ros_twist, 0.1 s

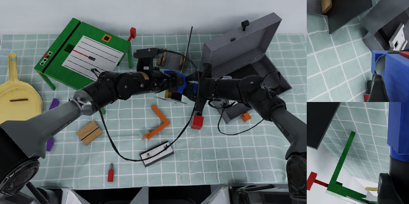R 333 -123 148, 39 64 -66, -92 21 -34, 38. L 329 -78 197, 38 -66 -65, -31 -75 58, 52. Camera 0 2 847, 37 -3 -93, -1 -100 3

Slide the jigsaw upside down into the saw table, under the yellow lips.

right_twist: {linear: {x: 0.000, y: 0.000, z: 0.000}, angular: {x: 0.00, y: 0.00, z: 0.00}}
right_gripper: {position: 0.000}
left_twist: {linear: {x: -0.001, y: 0.005, z: 0.001}, angular: {x: 0.00, y: -0.01, z: 0.03}}
left_gripper: {position: 0.048}
